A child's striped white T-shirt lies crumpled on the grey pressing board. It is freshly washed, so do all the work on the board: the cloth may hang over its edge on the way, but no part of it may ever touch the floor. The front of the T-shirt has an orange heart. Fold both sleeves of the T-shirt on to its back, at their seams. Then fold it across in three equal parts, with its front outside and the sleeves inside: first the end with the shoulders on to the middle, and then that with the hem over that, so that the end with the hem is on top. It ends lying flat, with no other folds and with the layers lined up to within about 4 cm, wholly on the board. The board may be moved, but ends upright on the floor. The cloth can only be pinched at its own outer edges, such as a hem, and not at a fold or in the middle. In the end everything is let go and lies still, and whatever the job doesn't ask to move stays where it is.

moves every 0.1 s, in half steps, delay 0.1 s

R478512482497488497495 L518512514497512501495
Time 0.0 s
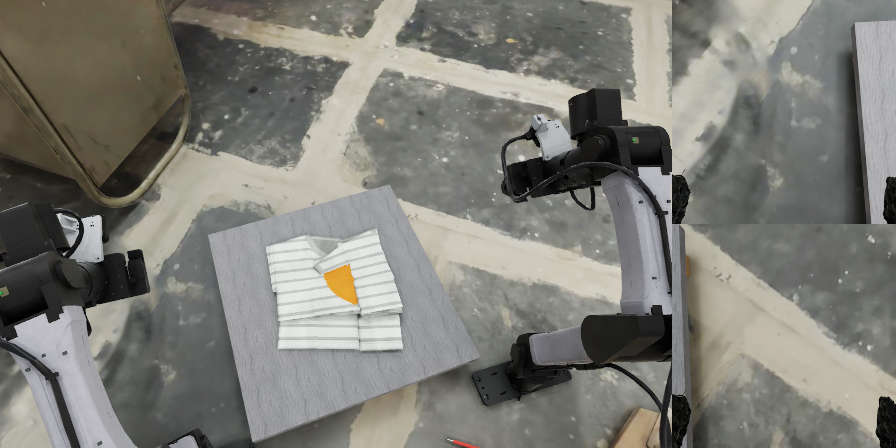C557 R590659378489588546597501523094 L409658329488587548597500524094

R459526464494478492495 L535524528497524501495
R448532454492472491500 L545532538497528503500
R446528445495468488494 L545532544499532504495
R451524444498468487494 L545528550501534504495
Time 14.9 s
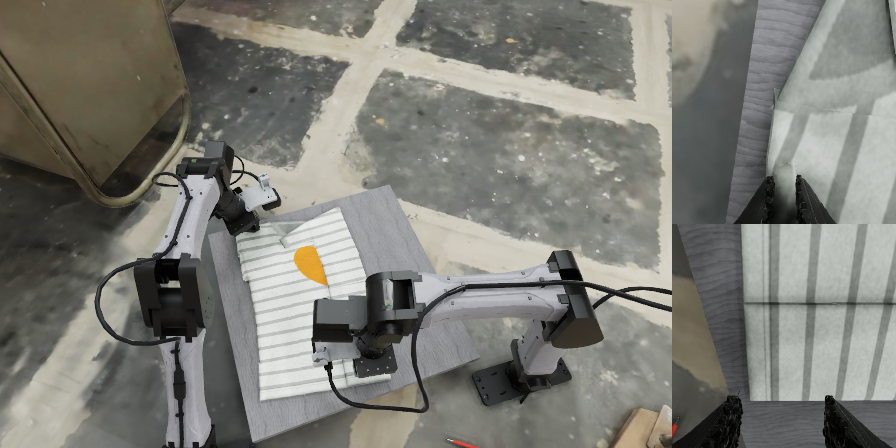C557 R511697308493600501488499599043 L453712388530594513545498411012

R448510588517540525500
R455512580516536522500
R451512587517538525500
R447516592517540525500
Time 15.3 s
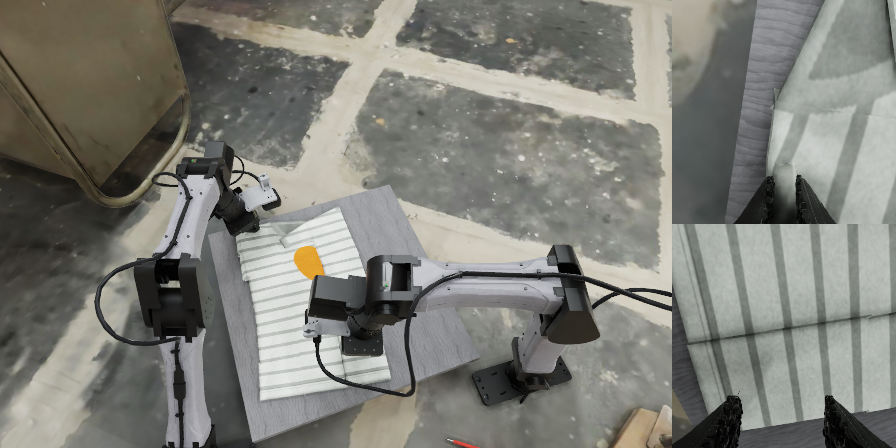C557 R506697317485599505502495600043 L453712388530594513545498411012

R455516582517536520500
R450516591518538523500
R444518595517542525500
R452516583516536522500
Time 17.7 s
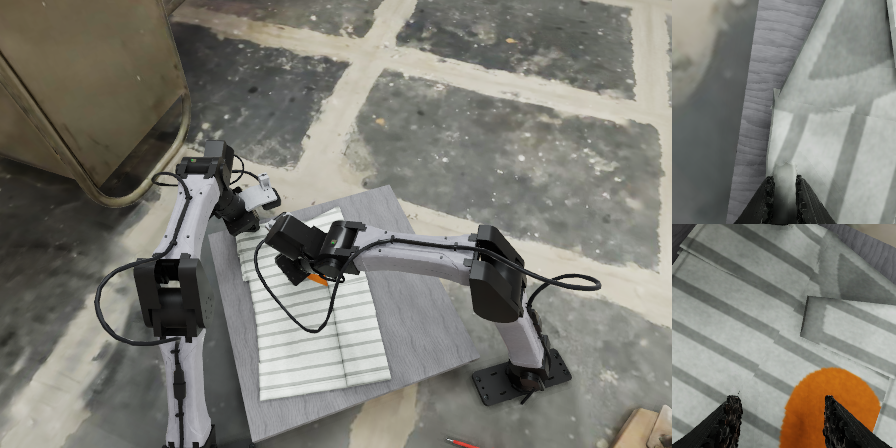C557 R475705365463580547575495566043 L453712388530594513545498411012

R478484567517526520500
R481482565515524519500
R483482564515524519500
R482482563515524518500
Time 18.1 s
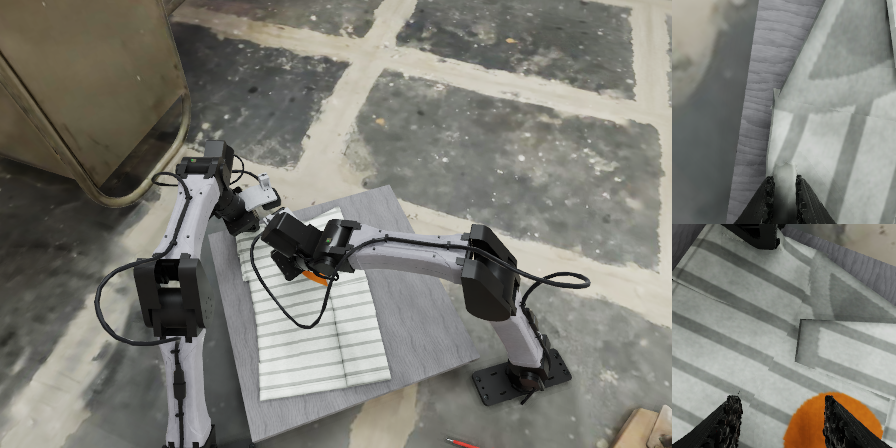C557 R473705369463579550578497562043 L453712388530594513545498411012

R483484560515524518500
R487484555514520515500
R490484549514518515500
R493482548515518513500
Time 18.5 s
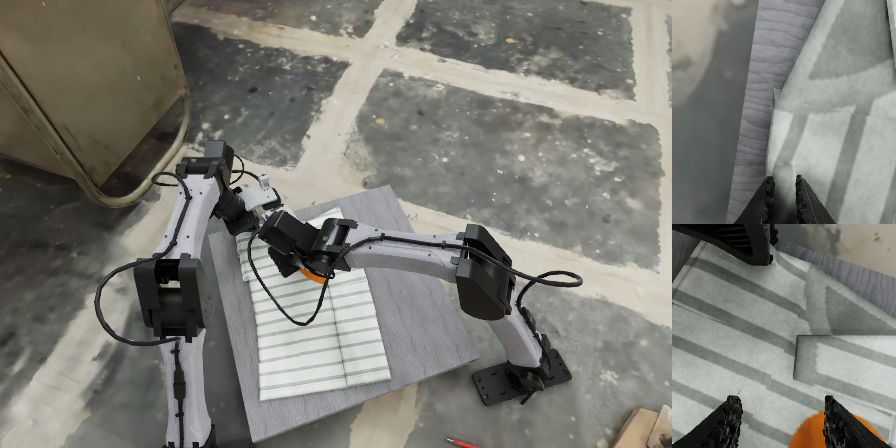C557 R471705371463578551580498560043 L453712388530594513545498411012

R493482548515516513500
R493484546513516513500
R493484542511514512500
R493486529510510509500
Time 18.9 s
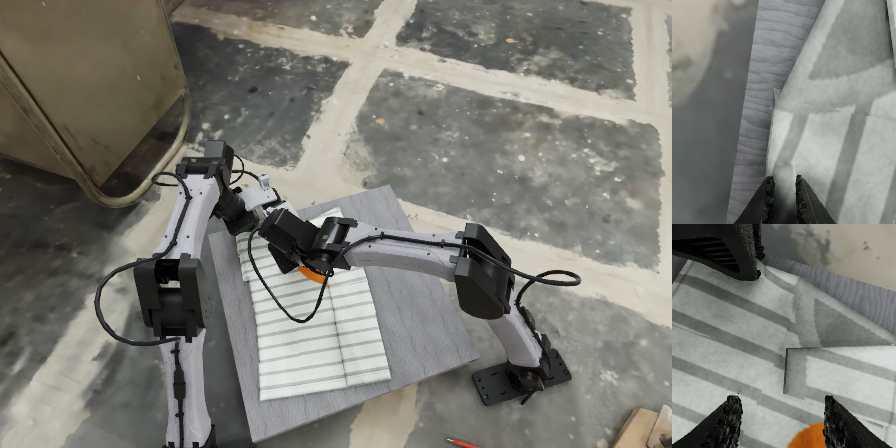C557 R471704374464575555583498556043 L453712388530594513545498411012

R491490514506504506500
R493492502
R494498498
R497502495
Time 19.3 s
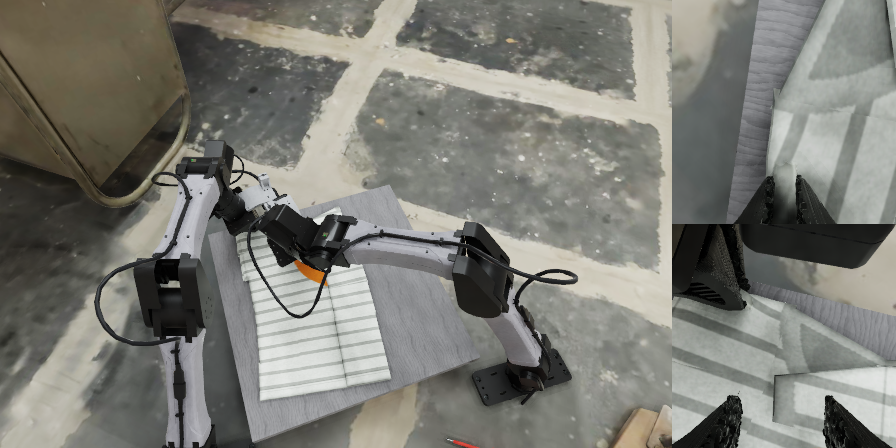C557 R471703377463572559585499553043 L453712388530594513545498411012

R499502496
R499502496
R499504496
R499502496
R501502496
R501502496
R501502496
R501502498
hold
R498514499498500499489
R495524503498500499489
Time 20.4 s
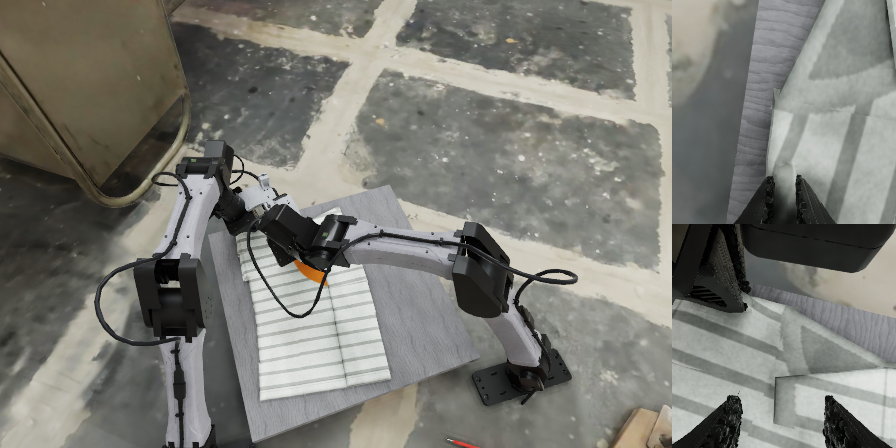C557 R470702377463572559585500553041 L453711388530594513545498411012

R495534503498500499494
R495536503
R493528502
R498528499
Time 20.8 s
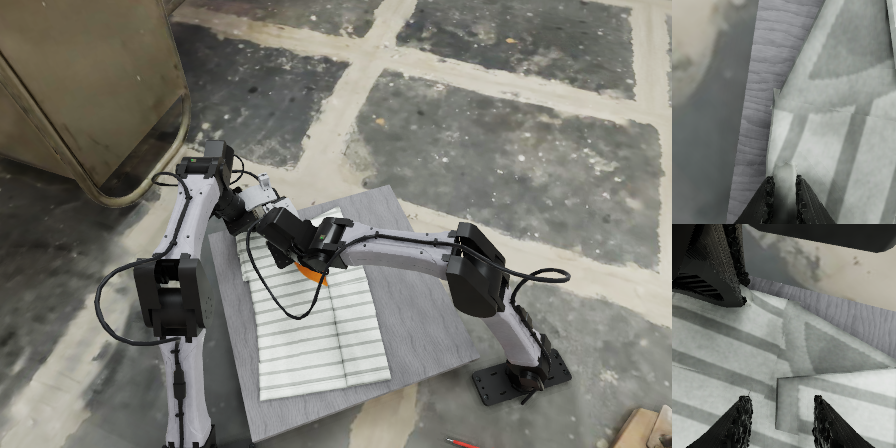C557 R470705378464572559585499553033 L453711388530594513545498411012

R501534498
R503538497
R505538497
R505536497
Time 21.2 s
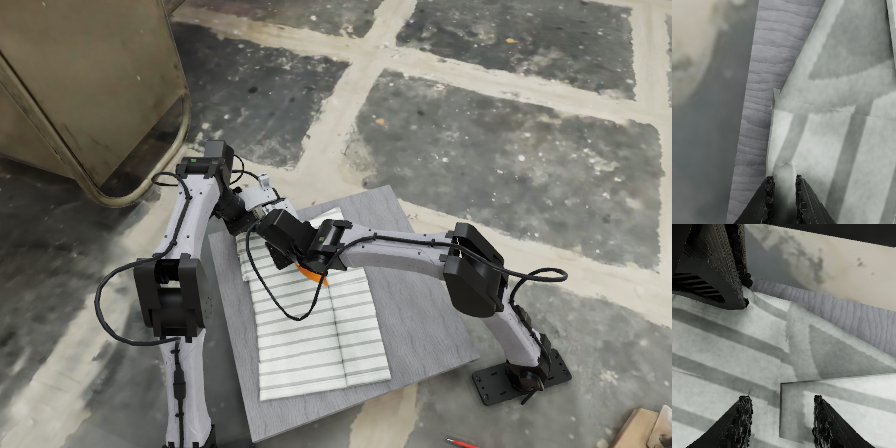C557 R469707378463571560585500553033 L453711388530594513545498411012

R507532498499500497490
R507526498498500499490
R507524498499500497472
R507522498499500497477
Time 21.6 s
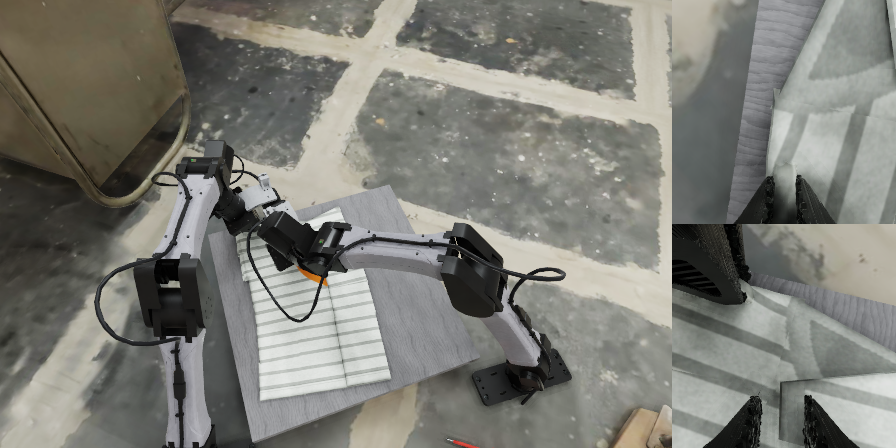C557 R469709378463571560585500553017 L453711388530594513545498411012

R507520498499498497490
R507520498499500497490
R507516498498500499490
R504508499
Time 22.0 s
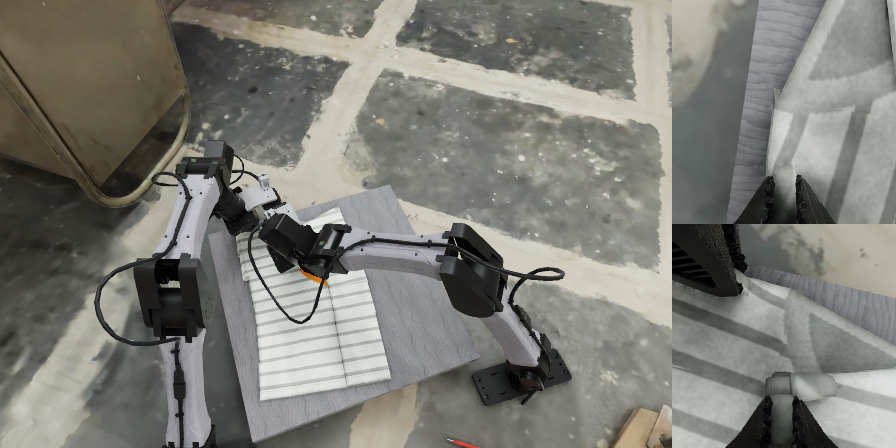C557 R469710378463571560585500553011 L453711388530594513545498411012

R504508499
R504504499
R504504499
R504502499
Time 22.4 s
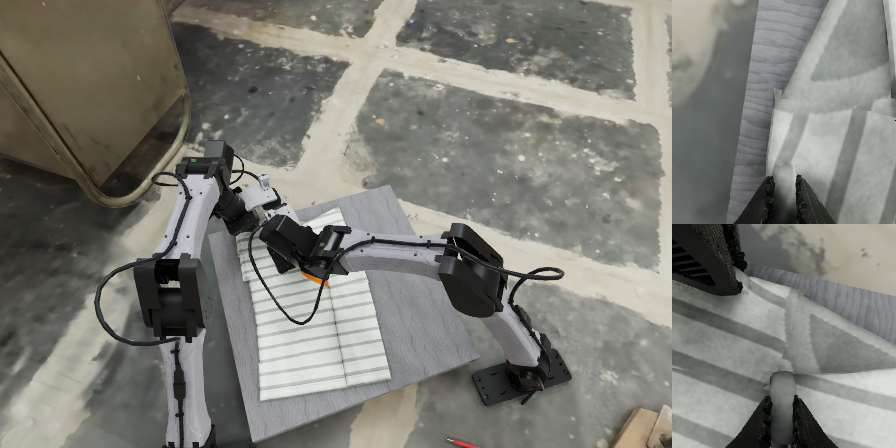C557 R469711378463571560585500553011 L453711388530594513545498411012

R504502499
R504502499
R505502497
R503502497
R503502497
R503502497
R503502497
R503502497
R509474497497498503490
R513448498496498507490
R522408497494498519490
R526370498493500529490
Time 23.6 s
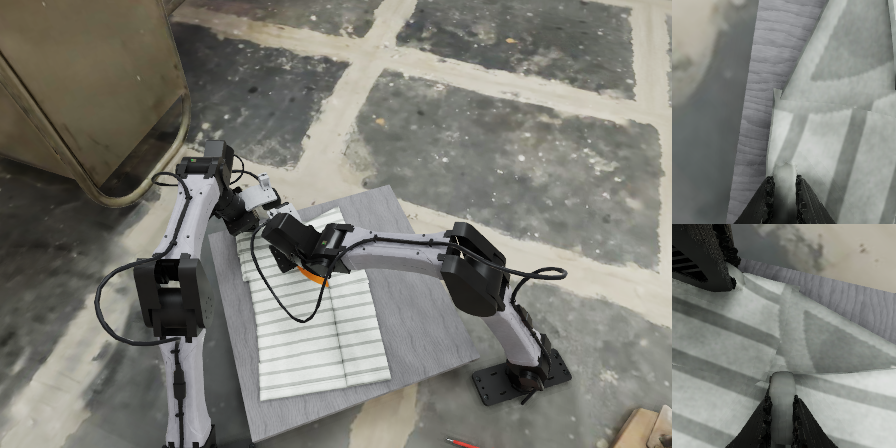C557 R471711378462573558584501554011 L453711388530594513545498411012

R537338503496502539490
R521356507501502536490
R530362505499502535490
R540374507497500535490
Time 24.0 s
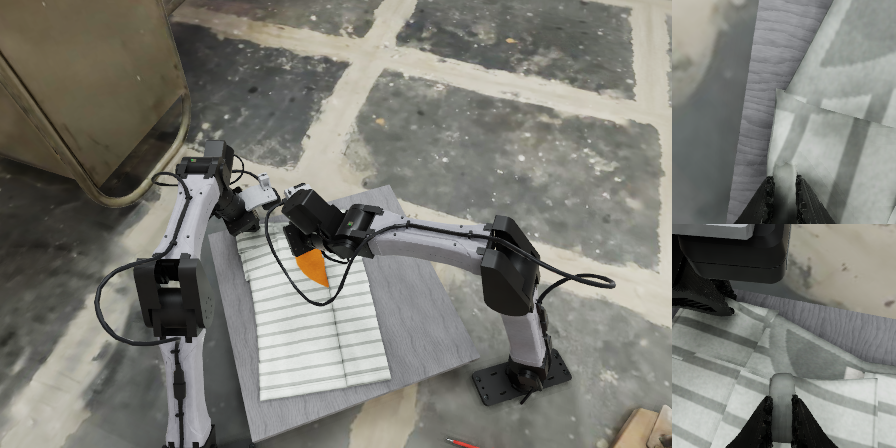C557 R477695379454570555584513553011 L453711388530594513545498411012

R558370508494500538490
R568370516497502541490
R569376520501502542490 L494504500
R561394520502502539490 L487508500
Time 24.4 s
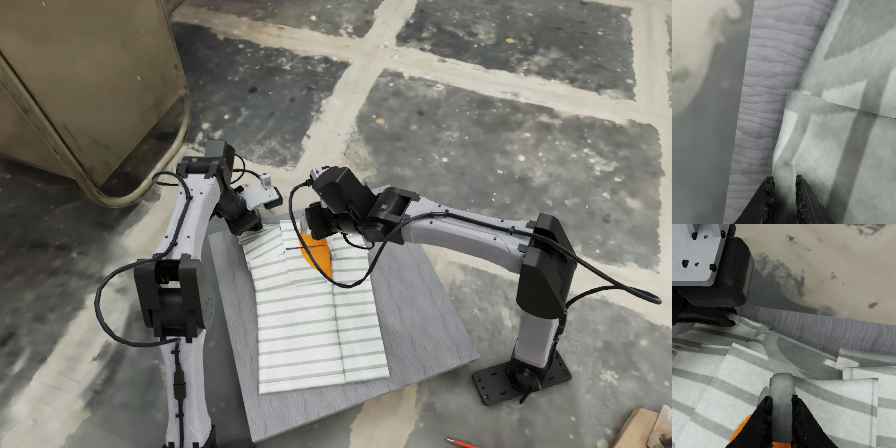C557 R487685380447568550582526551011 L456710388534593513543497410012

R538408519507502532490 L477510501499496508490
R531406521509502530490 L472512501499496508490
R521414513509500530490 L487510500
R518426510510498528490 L508508496
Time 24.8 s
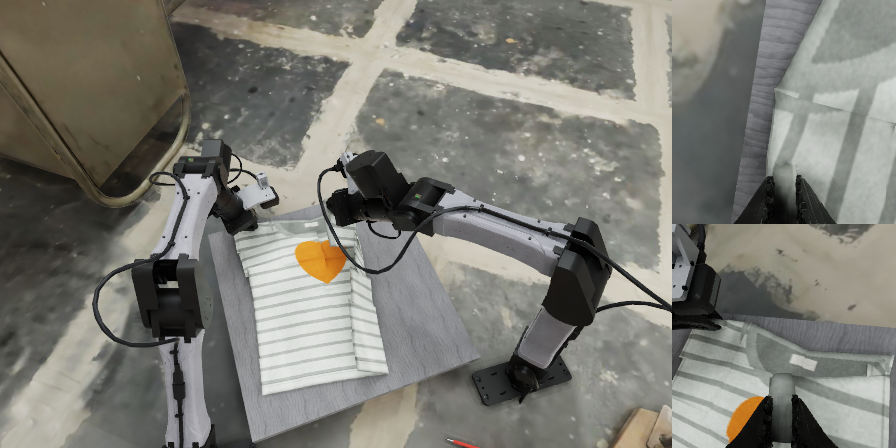C557 R497680383443565550581534548011 L452711389530594515546499411012

R515428513510498528490 L514506494
R506426513512498527490 L514506494
R501422511512498527490 L514506494
R499422510513498525490 L512506495
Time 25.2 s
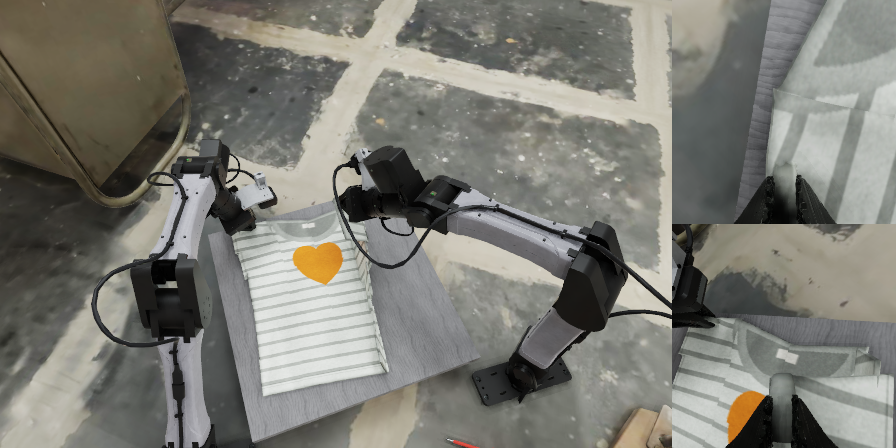C557 R502679384441564548580538547011 L451711389529595514546499411012

R499422510513498525490 L511502497
R501424511515498526490 L509500499
R501426511515498526490 L504500499
R495428509515498524490 L504502499
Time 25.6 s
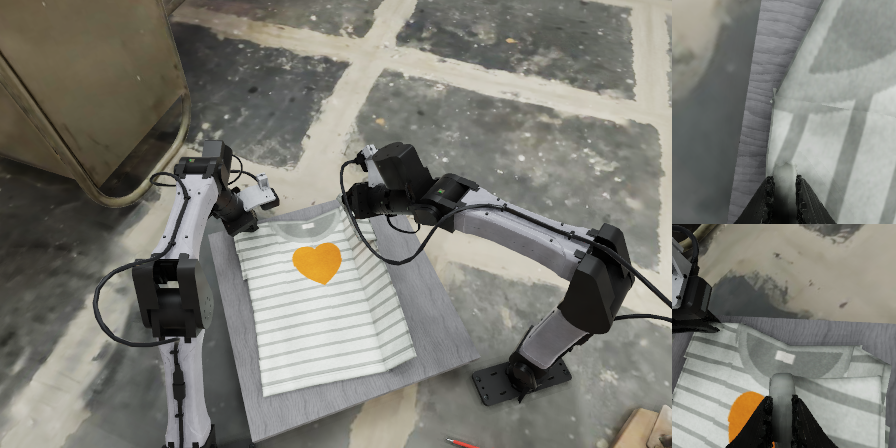C557 R505678384439563547578541547011 L452711388529595514545499411012

R489426509516498522490
R485428508517498520490
R486430506517500520490
R485430508517500520490
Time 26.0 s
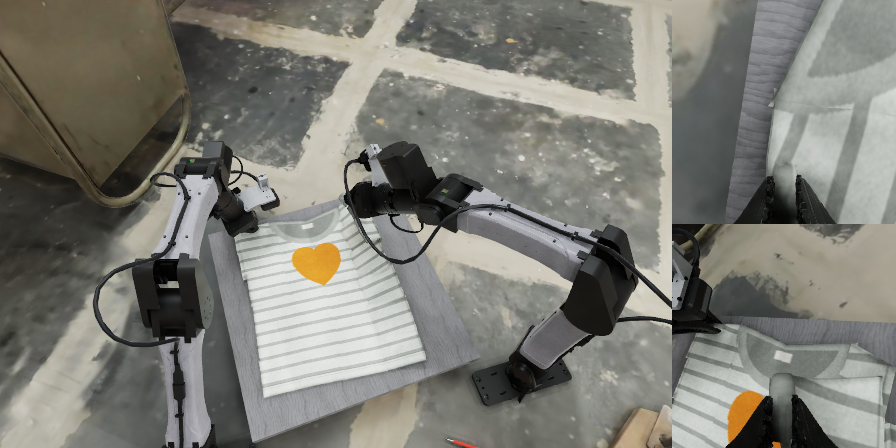C557 R506678385438563547578542547011 L452712388530595513545498411012

R485430508517500520490
R487434506515500518490
R488450505510500514490
R491468503508500509490
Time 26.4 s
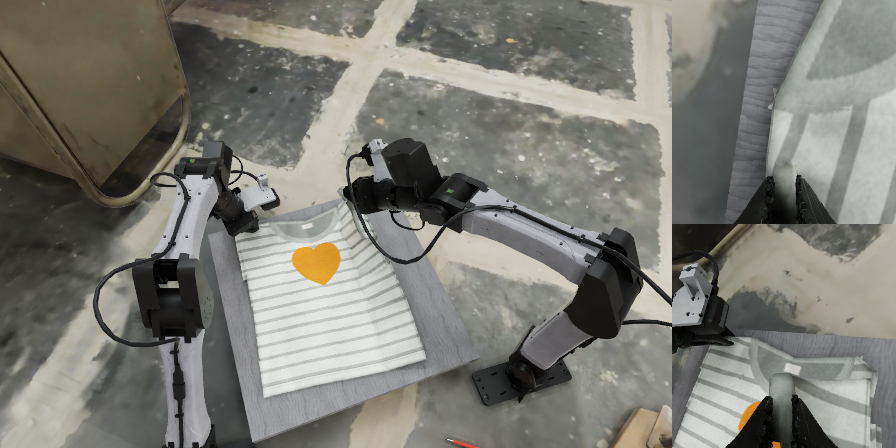C557 R505672385434557550575544549011 L453711388531594513545498411012

R492482504
R495488503
R497490503
R499492502
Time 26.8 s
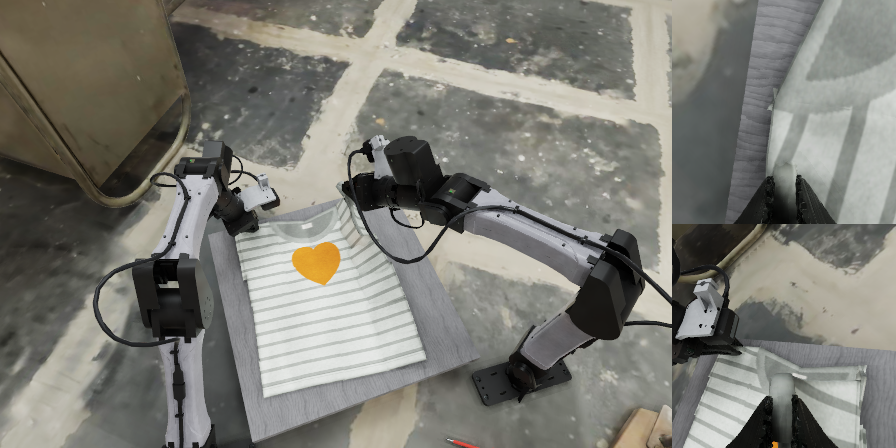C557 R504670386433554551574545549011 L453711388531594513545498411012

R499496502
hold
hold
R502504501
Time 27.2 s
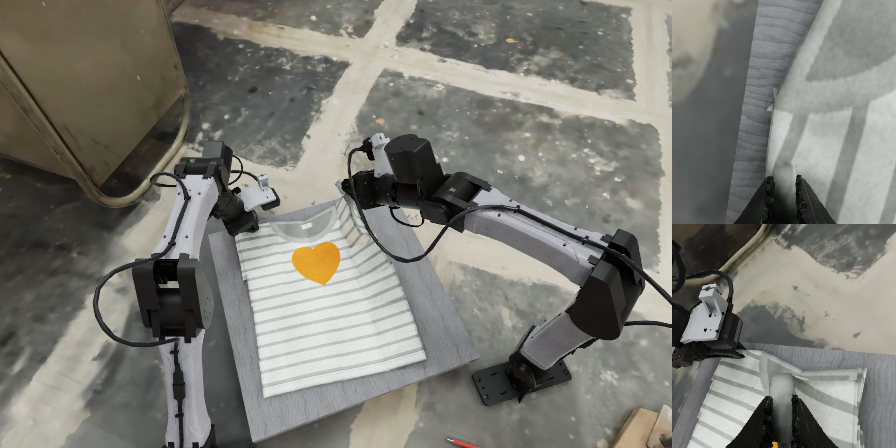C557 R504669386433553552574546550011 L453711388531594513545498411012

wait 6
R529510509497500503490
R555516518495500509490
R577526523495498515490
R585534523494496519490
R573532515495492522490
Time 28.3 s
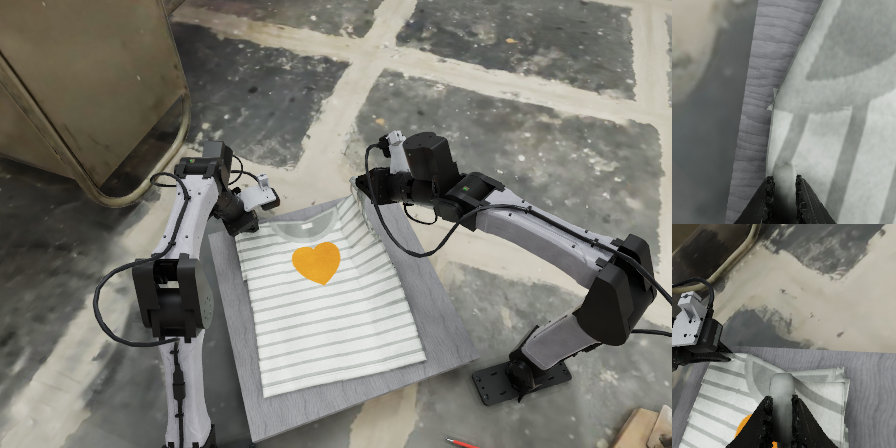C557 R514671390433551553574550546011 L453711388531594513545498411012

R558538510496488524490
R553544507498488527490
R551550506497486528490
R546554507499488529490
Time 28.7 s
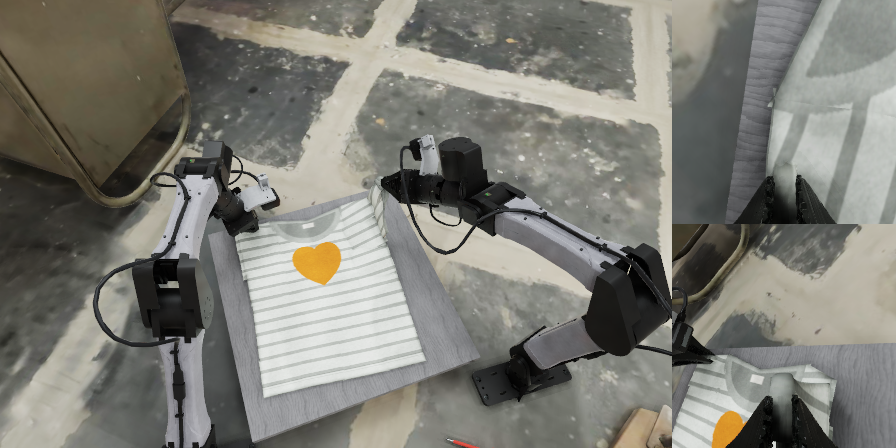C557 R526678395429547552569558542011 L453711388531594513545498411012

R542552505499488529490
R535550503500488527490
R525554502500488527490
R515562501498488525490
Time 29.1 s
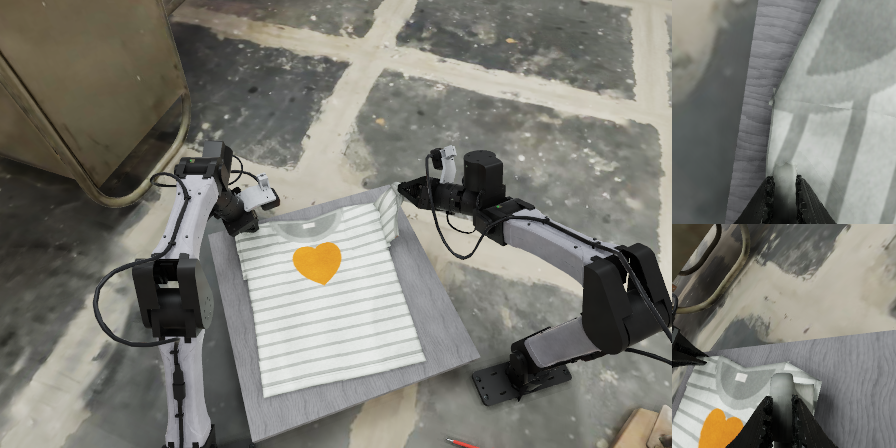C557 R536686397424538552562567542011 L453711388531594513545498411012

R508566494496488520490
R504556493494490517490
R502544492498490514490
R502542492498492512490
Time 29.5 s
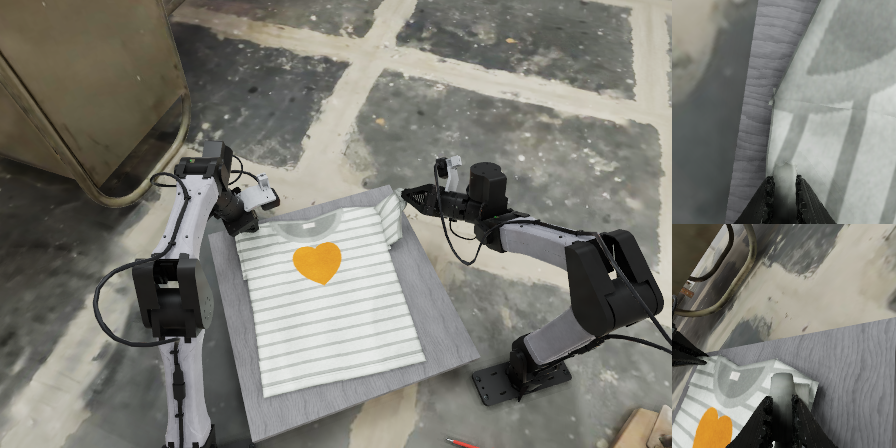C557 R538693399419531550555572542011 L453711388531594513545498411012

R503544490495494509490
R504540489494494506490
R504538487494494506490
R506542487492494506490
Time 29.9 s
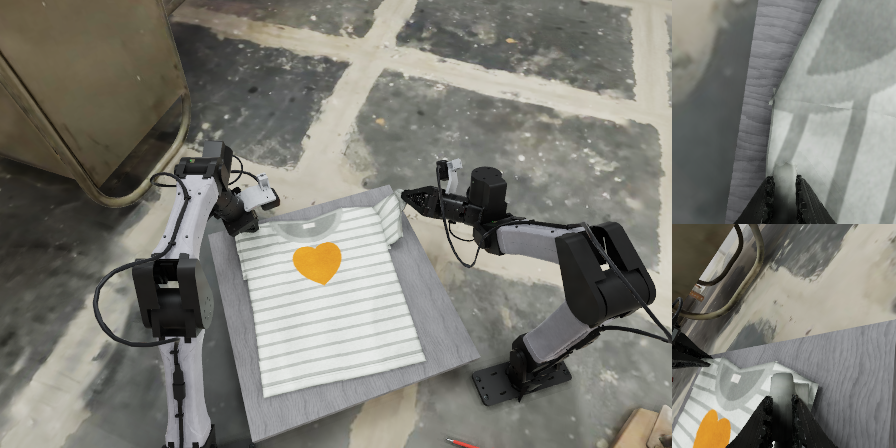C557 R538695400418527550551574544011 L453711388531594513545498411012

R507552485489496507490
R507554485487496506490
R505548485490496505490
R505538485491494501490
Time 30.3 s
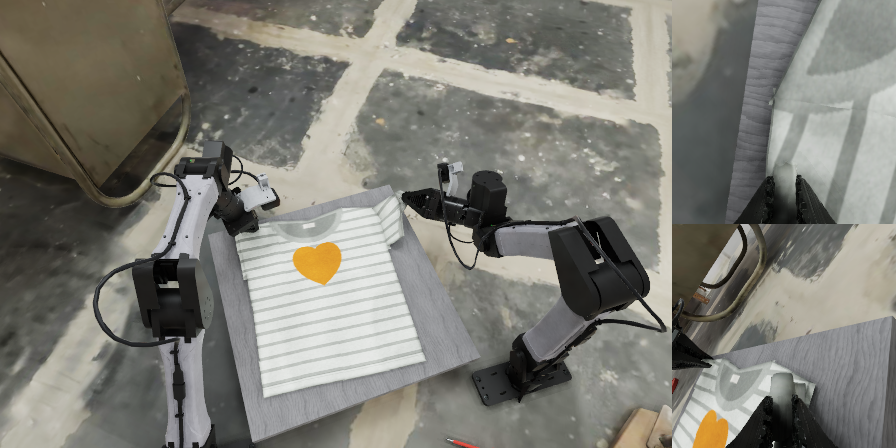C557 R539697400417525550548576544011 L453711388531594513545498411012

R503532484493494502490
R504534482492496499490
R503534484492496499490
R504538482490496499490
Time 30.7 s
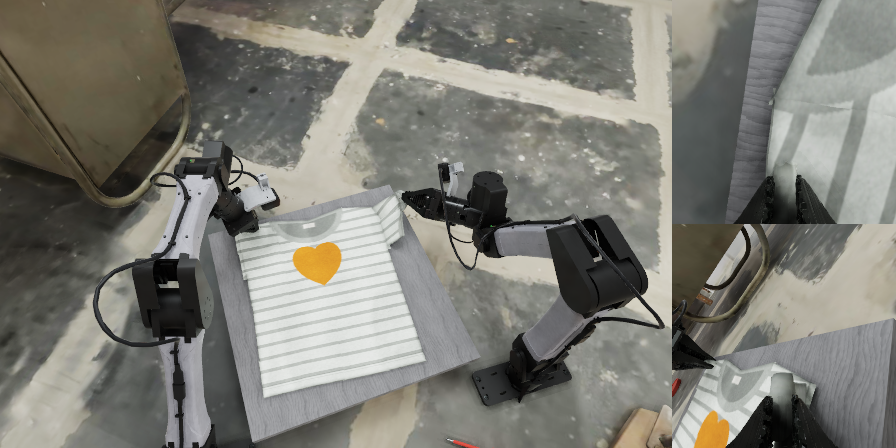C557 R539697400416523549547576545011 L453711388531594513545498411012

R502534486490496499490
R503522490494498500490
R500510494
R499504496
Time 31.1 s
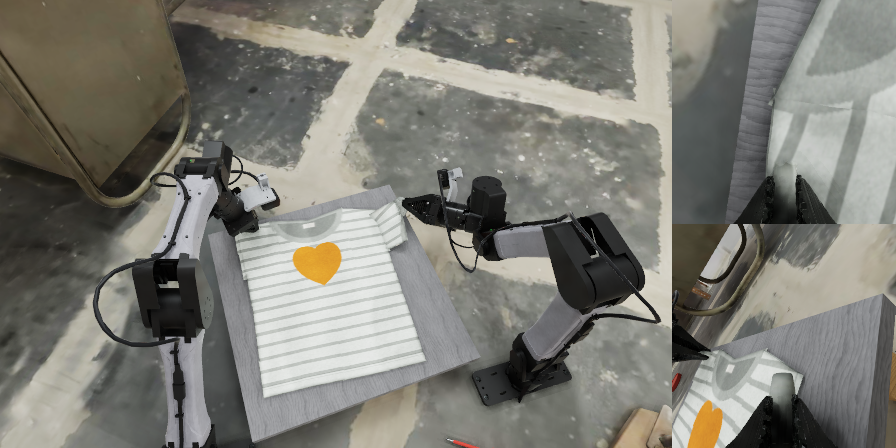C557 R539701398416525547547577542011 L453711388531594513545498411012

hold
hold
hold
R500500500498500499533
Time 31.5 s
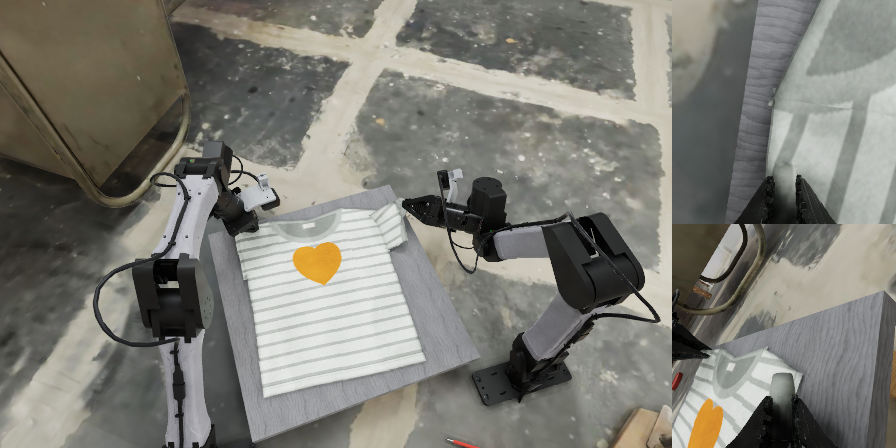C557 R539701398416525547547578542011 L453711388531594513545498411012

R502500501498500499533
R501500503498500499524
R501498503
R504496506
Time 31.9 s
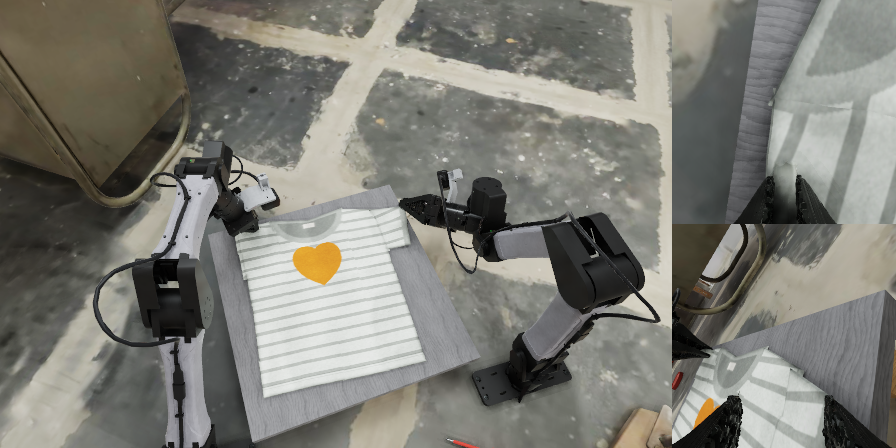C557 R539701398415525547547578543043 L453711388531594513545498411012

R508494507
R518478516
R524462524
R522430528
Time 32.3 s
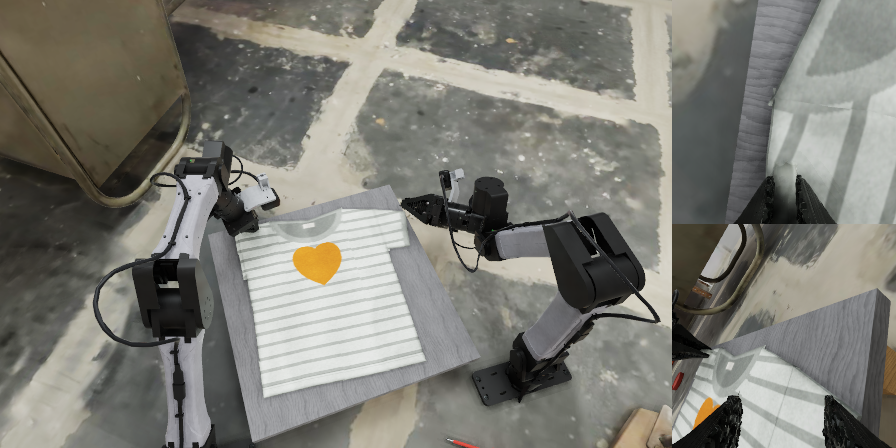C557 R541702399416526547547579540043 L453711388531594513545498411012

R517402525507498498500
R511400512509496499500
R493432502513484487500
R478474495512474475500
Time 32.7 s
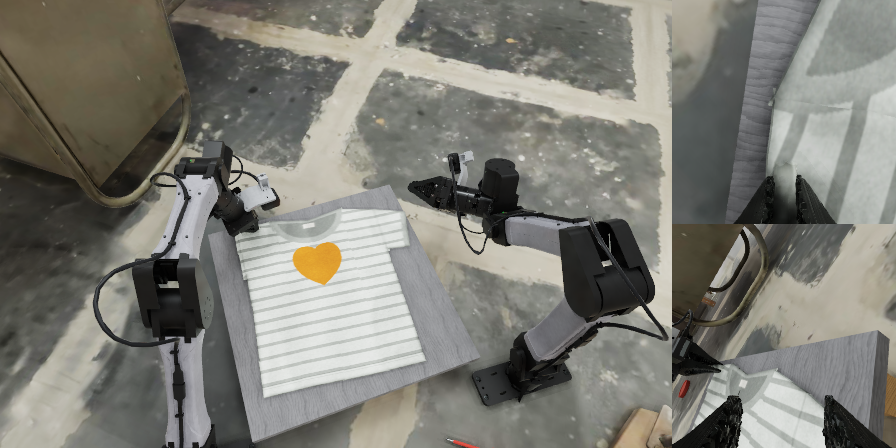C557 R544691403416525547546578541043 L453711388531594513545498411012

R466500493514466464500
R461514490514462458500
R456530486512460456500
R454534479512458456500
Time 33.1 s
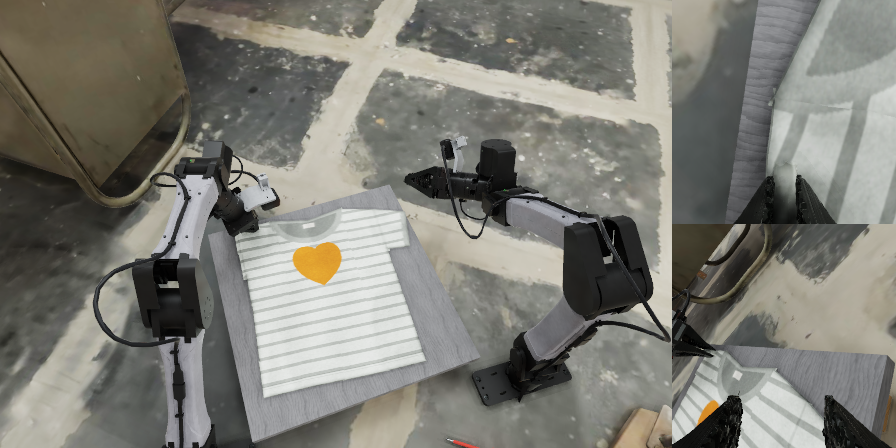C557 R540688405414533539551568553043 L453711388531594513545498411012

R457534478513458454500
R461532479513458454500
R463532479515460452500
R466536481516460451500
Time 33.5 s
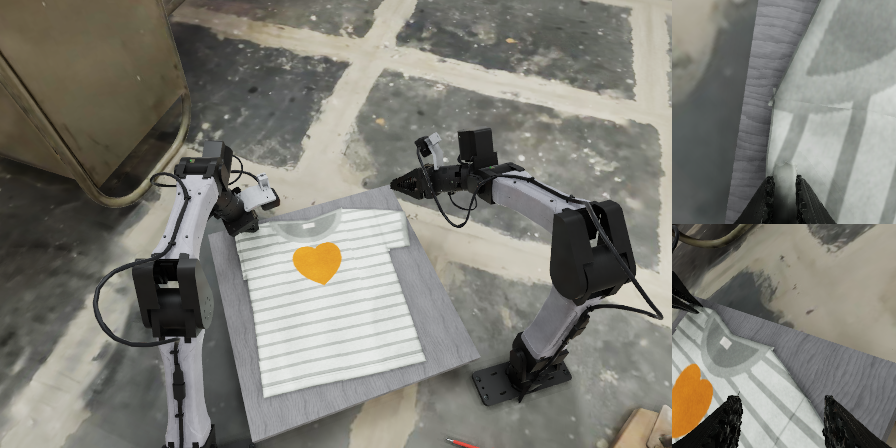C557 R533691405415547525549554568043 L453711388531594513545498411012

R469538479514460450500
R473536481514460450500
R475536479515462448500
R476536477513462447500
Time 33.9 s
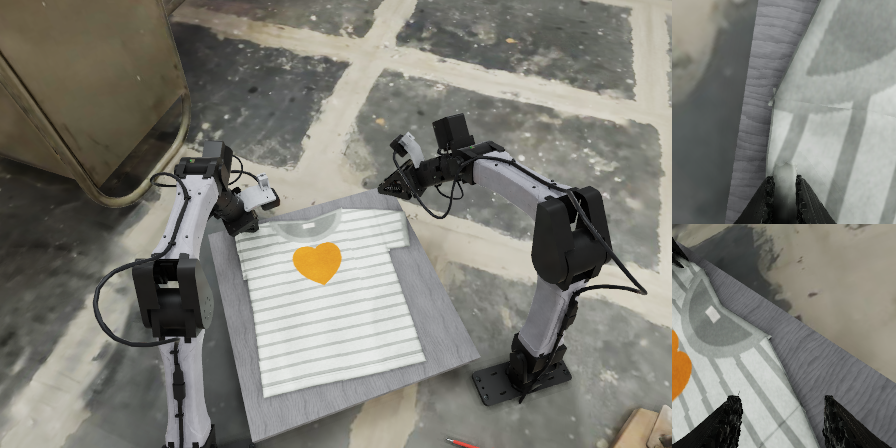C557 R526695405422560515544538581043 L453711388531594513545498411012

R476534476513460447500
R480534477513460447500
R483534475513460447500
R485536474511460447500
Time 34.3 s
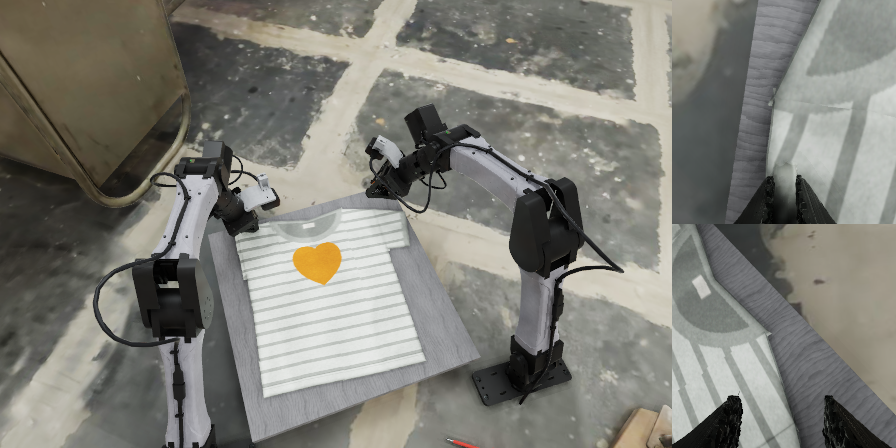C557 R519698405433574508534522591043 L453711388531594513545498411012

R498528474507470458500
R502526473505472459500
R507524473505474459500
R498518480506474462500
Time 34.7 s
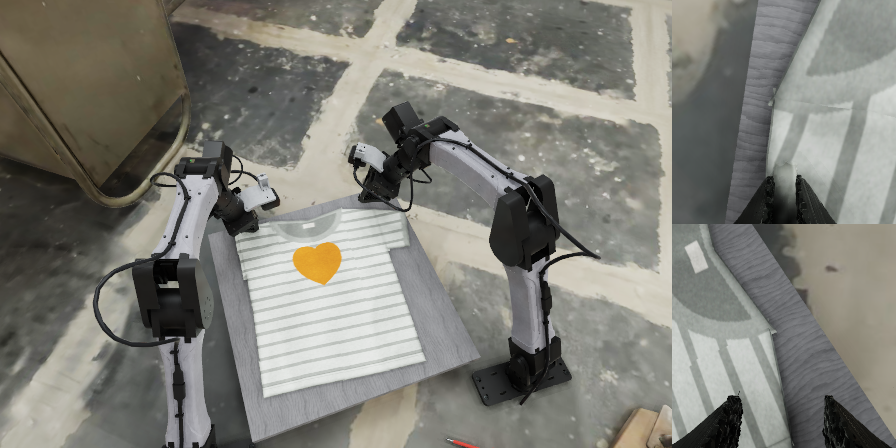C557 R516701405445583504524511597043 L453711388531594513545498411012

R502518475504480468500
R507518473502480469500
R510516476502482469500
R504514482504480470500
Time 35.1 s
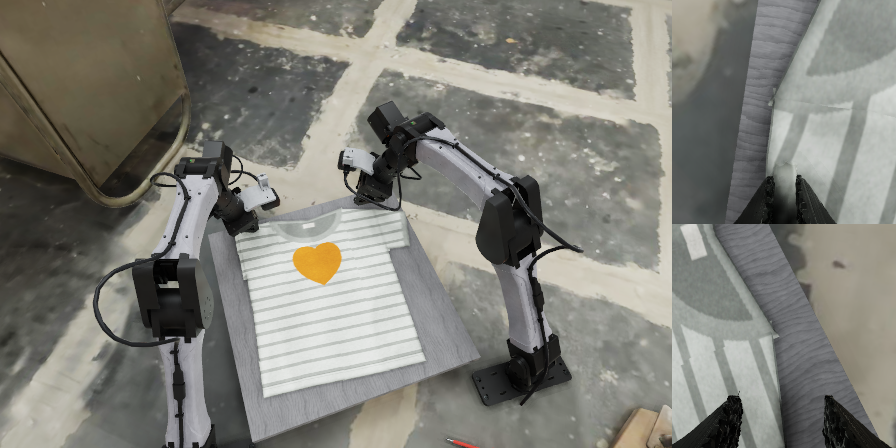C557 R513702404453588503516505599043 L453711388531594513545498411012

R500516479504478470500
R504516474501480471500
R511514474499486477500
R519510475496490480500
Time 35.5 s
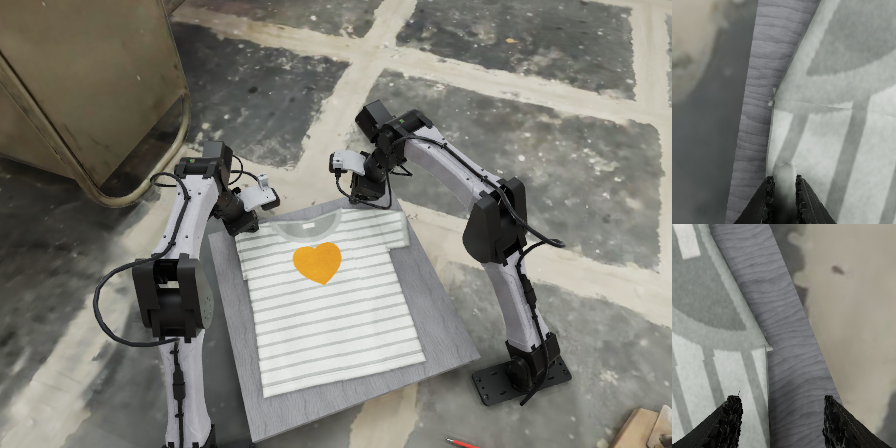C557 R510703405459591504509499600043 L453711388531594513545498411012

R519506479497494482500
R517506480497494484500
R514504482496494486500
R510504482495494488500
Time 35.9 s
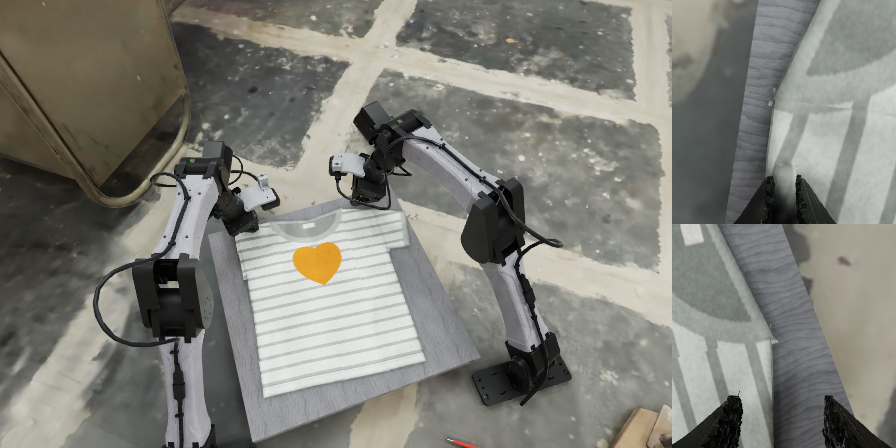C557 R511704404462593504507499600043 L453711388531594513545498411012

R507506483497496491500
R506506487496498494500
R504504493
R503502497
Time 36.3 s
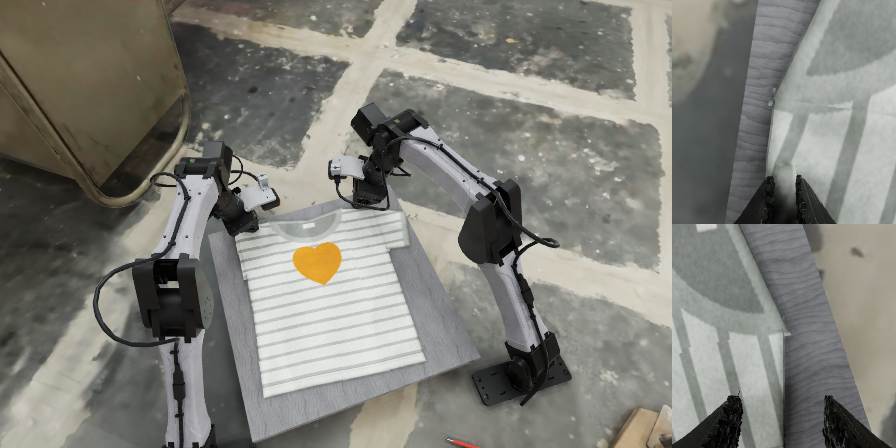C557 R512704402466594502505500600043 L453711388531594513545498411012

hold
hold
hold
R499512502502500501490
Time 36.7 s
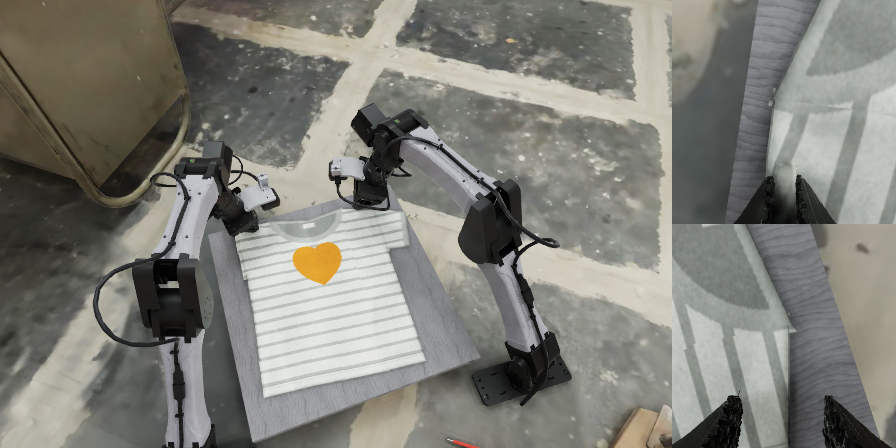C557 R512704402467594501505501600043 L453711388531594513545498411012

R499524502502500501489
R500534500500500500494
R496526505
R492510512508500507500
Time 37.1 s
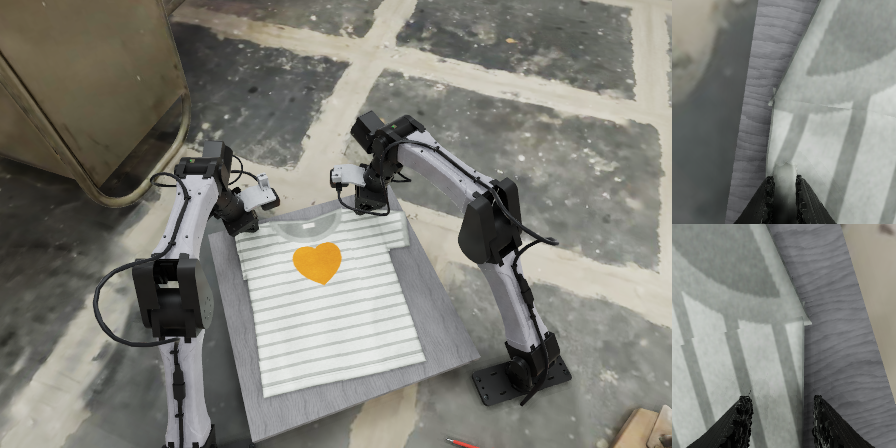C557 R514710400470595497505505600033 L453711388531594513545498411012

R491506514508500507500
R492502512508500507500
R490498511510500508500
R492502512510500508500
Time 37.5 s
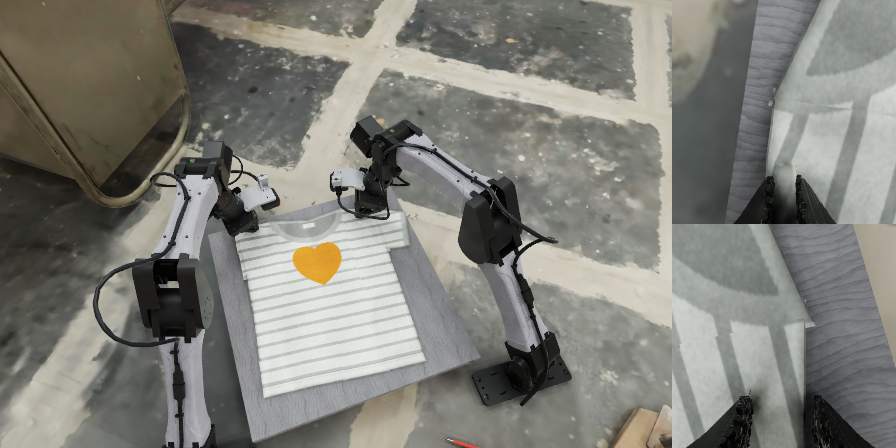C557 R514713400470595497505505600033 L453711388531594513545498411012

R492504512508500507500
R491504510508500507490
R491504508506500506490
R490504511509500505472
